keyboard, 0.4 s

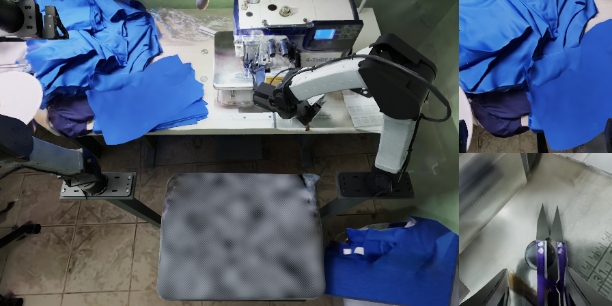R 245 727 475, 54 68 49, 65 3 -76, 41. L -437 450 491, 1 89 46, 100 -2 2, 98. Camera 748, -1 92 39, 100 1 0

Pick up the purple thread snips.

R> a7 r17 w6 i1 j1
